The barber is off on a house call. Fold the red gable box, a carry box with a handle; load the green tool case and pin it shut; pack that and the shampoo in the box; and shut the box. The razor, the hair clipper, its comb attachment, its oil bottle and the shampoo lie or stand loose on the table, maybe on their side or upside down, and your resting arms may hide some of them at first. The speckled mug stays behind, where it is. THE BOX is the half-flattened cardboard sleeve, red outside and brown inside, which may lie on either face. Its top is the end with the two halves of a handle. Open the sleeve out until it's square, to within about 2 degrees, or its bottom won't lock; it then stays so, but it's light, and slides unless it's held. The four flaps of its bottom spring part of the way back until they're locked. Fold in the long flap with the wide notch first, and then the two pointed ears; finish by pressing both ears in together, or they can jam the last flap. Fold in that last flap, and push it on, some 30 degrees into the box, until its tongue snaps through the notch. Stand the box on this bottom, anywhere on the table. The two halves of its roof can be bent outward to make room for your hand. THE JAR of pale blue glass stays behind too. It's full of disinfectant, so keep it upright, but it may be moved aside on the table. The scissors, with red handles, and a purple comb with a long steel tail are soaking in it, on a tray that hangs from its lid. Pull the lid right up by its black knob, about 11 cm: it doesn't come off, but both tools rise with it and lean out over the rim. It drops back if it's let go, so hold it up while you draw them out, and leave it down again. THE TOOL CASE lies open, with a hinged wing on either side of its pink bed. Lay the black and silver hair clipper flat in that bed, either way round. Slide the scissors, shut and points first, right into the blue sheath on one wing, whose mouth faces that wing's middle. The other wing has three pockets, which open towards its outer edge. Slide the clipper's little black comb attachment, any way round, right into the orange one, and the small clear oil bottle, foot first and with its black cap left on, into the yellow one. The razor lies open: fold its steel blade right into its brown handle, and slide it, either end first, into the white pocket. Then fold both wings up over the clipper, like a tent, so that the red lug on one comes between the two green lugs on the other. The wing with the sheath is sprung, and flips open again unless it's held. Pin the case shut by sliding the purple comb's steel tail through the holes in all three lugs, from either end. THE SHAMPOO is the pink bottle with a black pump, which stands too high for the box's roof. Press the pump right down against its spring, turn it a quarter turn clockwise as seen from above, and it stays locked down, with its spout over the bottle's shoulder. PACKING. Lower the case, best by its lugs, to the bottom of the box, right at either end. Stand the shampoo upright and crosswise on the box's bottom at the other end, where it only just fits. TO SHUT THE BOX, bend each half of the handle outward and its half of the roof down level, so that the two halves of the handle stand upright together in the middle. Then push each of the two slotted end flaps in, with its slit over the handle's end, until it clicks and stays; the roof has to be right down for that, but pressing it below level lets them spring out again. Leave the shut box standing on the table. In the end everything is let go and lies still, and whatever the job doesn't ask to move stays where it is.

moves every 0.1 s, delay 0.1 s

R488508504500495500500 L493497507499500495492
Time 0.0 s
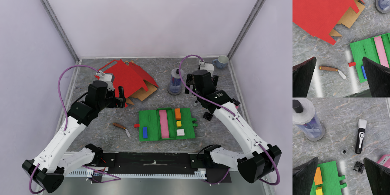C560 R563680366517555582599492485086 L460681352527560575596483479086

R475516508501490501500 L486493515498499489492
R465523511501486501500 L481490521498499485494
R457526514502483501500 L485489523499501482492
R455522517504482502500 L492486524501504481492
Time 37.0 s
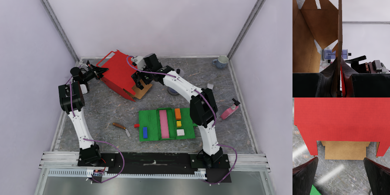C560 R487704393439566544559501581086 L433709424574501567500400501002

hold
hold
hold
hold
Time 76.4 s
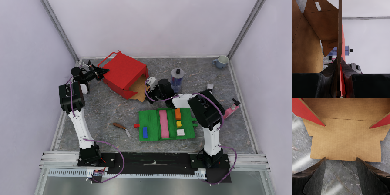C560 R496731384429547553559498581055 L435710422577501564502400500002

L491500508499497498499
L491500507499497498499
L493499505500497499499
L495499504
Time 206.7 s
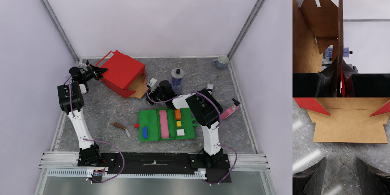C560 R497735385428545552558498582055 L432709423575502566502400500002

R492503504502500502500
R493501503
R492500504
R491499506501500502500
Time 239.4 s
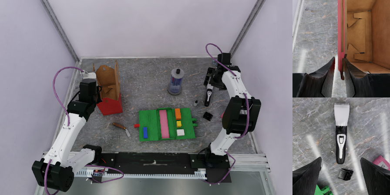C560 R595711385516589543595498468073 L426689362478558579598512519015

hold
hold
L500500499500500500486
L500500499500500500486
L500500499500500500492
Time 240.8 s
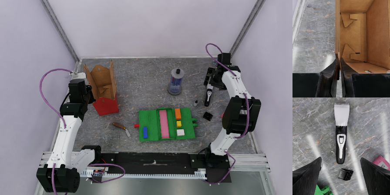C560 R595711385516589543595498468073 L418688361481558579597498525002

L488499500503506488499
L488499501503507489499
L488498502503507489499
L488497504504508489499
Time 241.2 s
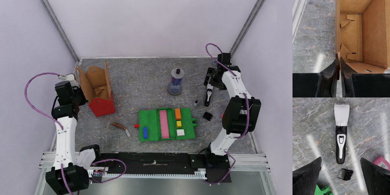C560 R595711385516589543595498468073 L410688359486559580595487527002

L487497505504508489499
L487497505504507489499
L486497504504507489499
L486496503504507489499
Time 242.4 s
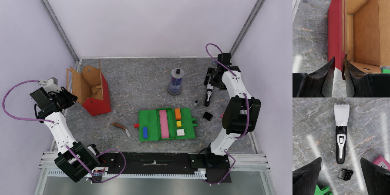C560 R595711385516589543595498468073 L399690359503554584590462521015

L502499502
L501499502500501499515
L501499501500501499515
L500499501500500500511
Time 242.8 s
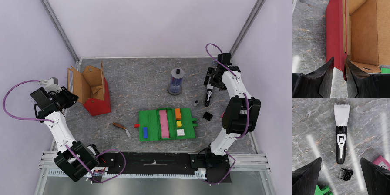C560 R595711385516589543595498468073 L400690360506554584590460520029

L500498500
L500497500
L500497500
L502493486500500502500
L504488472500500503500
L506485458500500505500
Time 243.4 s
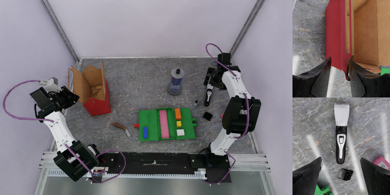C560 R595711385516589543595498468073 L399690358504554584590461521030

L518482457499501509500
L530482461497503512500
L529489473496504509500
L531490482494502512500
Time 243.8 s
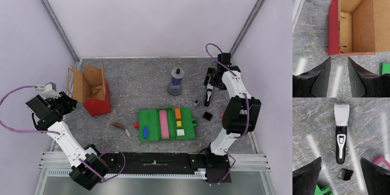C560 R595711385516589543595498468073 L405681347499550586594470518030

L528494489493499513500
L529495493493497514500
L513497492494493511500
L502496492495489510500
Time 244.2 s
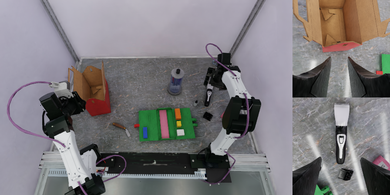C560 R595711385516589543595498468073 L419678346501551586598483509030

L497496493496488509500
L501496494496490509500
L503495494497492509500
L497494494498490508500
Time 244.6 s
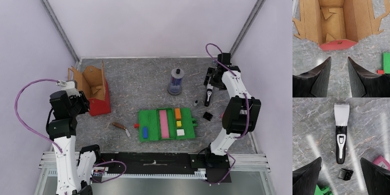C560 R595711385516589543595498468073 L422677345495553585599490512030

L495495495499490508500
L495496495499491507500
L496496495499492507500
L497494495499492507500
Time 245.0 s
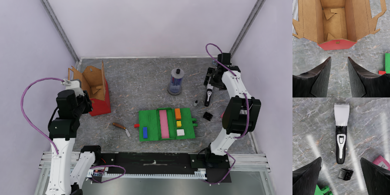C560 R595711385516589543595498468073 L424676345491553584599495514030

L494495496499493505500
L492497496499493504500
L489500497498493503500
L490501497498494503500
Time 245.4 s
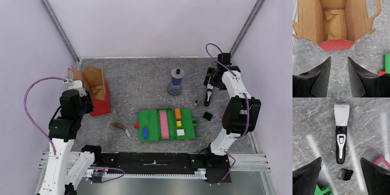C560 R595711385516589543595498468073 L425674344488552585599498515030

L491500497498495503500
L492500497498495503500
L493500498498496502500
L495500498499497501500
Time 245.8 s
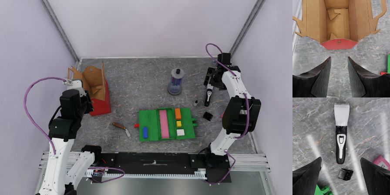C560 R595711385516589543595498468073 L424674344484553584598500519030

L498500499
hold
hold
hold
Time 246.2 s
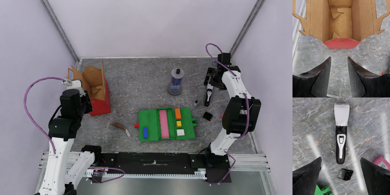C560 R595711385516589543595498468073 L423675344483553583598500520030

hold
R501513501 L505505499498508503500
R502526503 L510512498496515506500
R503539504500500500494 L515518497493522508500
R503548505500499500494 L519523496491526510500
R503550508500499500492 L520529495489528511500
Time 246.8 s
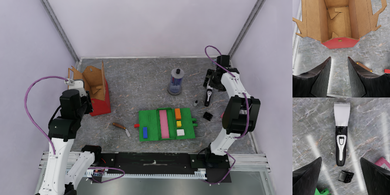C560 R595717384516589542595498468069 L425675343490554583599506508030

R503549510 L521532495488529512500
R503540511 L521533494488530512505
R503533510 L522534494488530512505
R503528508 L522534494488531511505
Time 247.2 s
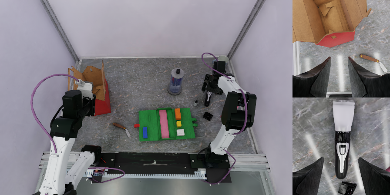C560 R595729386516590541595497469065 L429681343502560580598517485034

R503527506 L523534493488531511500
R503523503 L522533492488531511500
R502519501 L523533492488531511500
R501514500500499501483 L522534491488531511500
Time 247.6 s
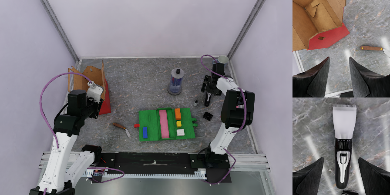C560 R596732387516589543595498469065 L434687342514568572589524460035

R501512500500499501483 L522534490488531511500
R500512498499499501472 L521534489487531510505
R501512498499499500483 L521533489487531510505
R500511497498499500471 L520533488488531510505
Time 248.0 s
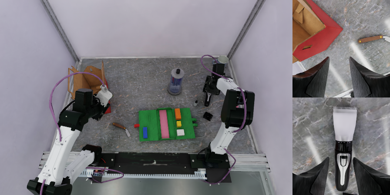C560 R596733388516588544595498469033 L439694341522576561573528438039

R499509498498499500482 L521532487488531510500
R499509498498499500467 L520532486488531510500
R499509498498499500468 L520532486487530510500
R499509498498499500468 L519531485488530509500
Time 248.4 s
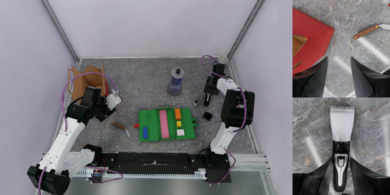C560 R596733388516588544595498469033 L444701340527584546551528419041

R499509498 L518531484488530509500
R499509498 L517531484488529509500
R499509498 L517531483487529509500
R499509498 L517531482486529510500
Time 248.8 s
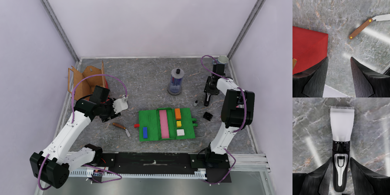C560 R596733388516588544595498469033 L449707339528590532527525407041

R499509498 L516530482486530510500
R499509498 L516528482487530509500
R499509498 L515526483488529509500
R499509497 L514522484489527508500
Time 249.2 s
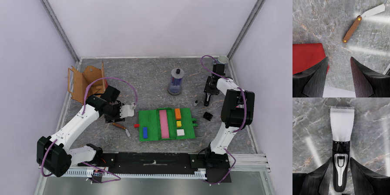C560 R596733388516588544595498470033 L454715337523596516500516401041

R499509497 L512519485489525507500
R499509497 L509515487490521506500
R499509498 L506509489493515504500
R499509497 L505507488494513503500
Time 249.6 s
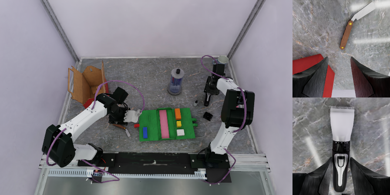C560 R596733388516588544595498470033 L457720336519598505481509402041

R499508497 L504507488494513503500
R499509497 L504508488493513504500
R499509497 L504510488492514505500
R499509497 L503510488492513505500
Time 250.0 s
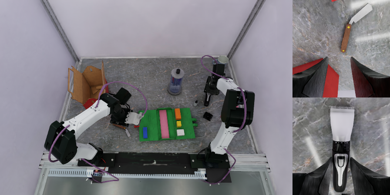C560 R596733388516588544595498470033 L459722335516599501472506404041

R499509497 L501507488493511504500
R499509497 L499504488494508503500
R499509497 L498502489495505502500
R499509497 L498501489495504501500
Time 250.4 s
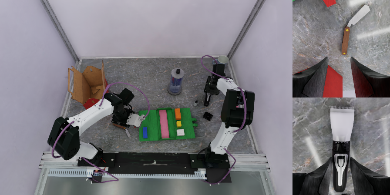C560 R596733388516588544595498470033 L460723335514599498466503406041

R499509497 L497502488495504501500
R499509497 L497502488495504501500
R499509497 L498502489496503501500
R499509497 L499501491496502500500
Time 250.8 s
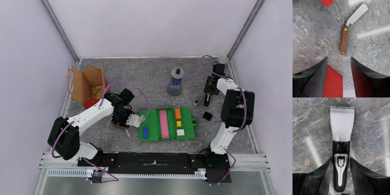C560 R596733388516588544595498470033 L459723334513599497464501407041

R499509497 L500501493497501500500
R499509497 L500501495
R499509497 L500501497
R499509497 L501501499
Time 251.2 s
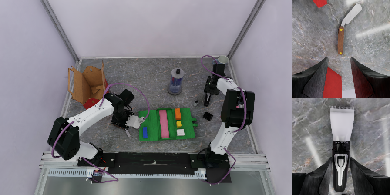C560 R596733388516588544595498470033 L459723332512599494463499407041

R499509497
R499509497
R499509497
R499494497
R499479497
R493467494
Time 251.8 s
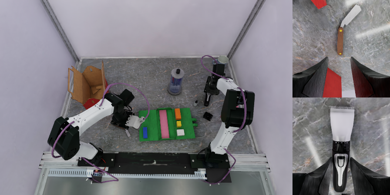C560 R596733388516588544595498470033 L459723332513599494463499407041

R488455491498499501490
R478451488501497501490
R469448484503496500490
R461449482505495500490
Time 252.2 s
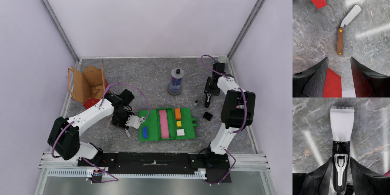C560 R593728383514591539596497472033 L459723332513599494463499407041

R458456478504496501490
R460468472502497501490
R463475468500499500490
R464478468500499499490
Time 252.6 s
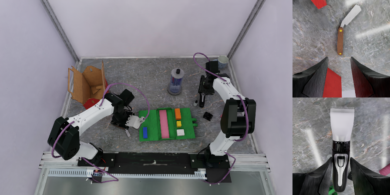C560 R579720377509590542598499481033 L459723332513599494463499407041

R464477469501499499490
R465477471502499499490
R466479471502499499490
R466481471502500499490
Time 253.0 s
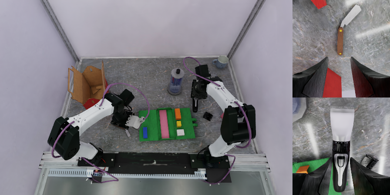C560 R566717369506591541599499487033 L459723332513599494463499407041

R466482471502500498490
R467484470503500498490
R467484470503500498490
R468485471503500499490
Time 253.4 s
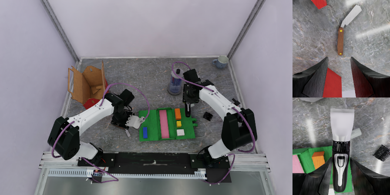C560 R553717361503591540600499494033 L460723332513599494463499407041

R469486472504501499490
R469488473504501499490
R470490472504501498490
R470491473505501499490
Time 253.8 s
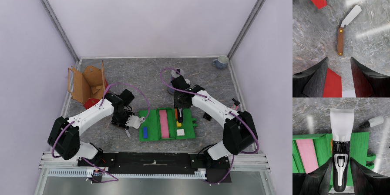C560 R541716352501591541600499500033 L460723332513599494463499407041

R470493474505501499490
R474495476505501499490
R483493484505503499490
R487495488505504499490
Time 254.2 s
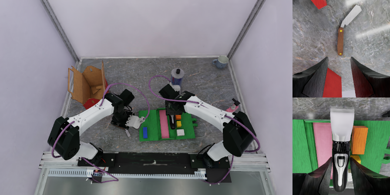C560 R529717344498591542600499506033 L460723332513599494463499407041

R491497492505504498490
R491498492504503498490
R490499492504502498490
R492499495504503498490
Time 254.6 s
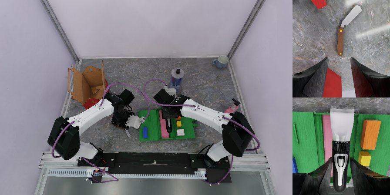C560 R525718341498591542600499507033 L460723332513599494463499407041

R494497497504503498490
R495497498505503499490
R495496499505503499490
R495495500505502499490
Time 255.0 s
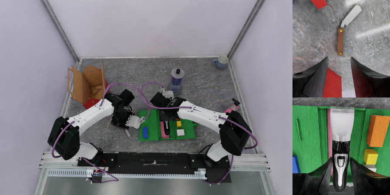C560 R522720338498591542600499508033 L460723332513599494463499407041

R495495500505502499490
R497494502505502499490
R499493503505503500490
R500492504505503500490
